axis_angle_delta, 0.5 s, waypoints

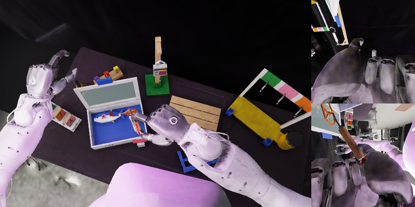R 334 136 324, -5 77 -63, -68 -49 -54, 17, tips -48 -81 193, -45 -107 194, -27 -77 97, -7 -80 91, 11 -88 81. L 484 431 311, 87 -35 -34, 48 49 73, 48, tips -53 66 196, -52 124 196, -27 77 97, -6 80 92, 12 87 83. Camera 179 28 1032, 32 10 -94, 28 -96 0

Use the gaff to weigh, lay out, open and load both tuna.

right position: 0.1 -0.1 2.6; rotation: 0.83 -0.52 -0.18 0.1; gripper: 0.0; thumb: 0.0 0.0 0.0
left gripper: 5.0; index: 0.0 -0.1 0.0
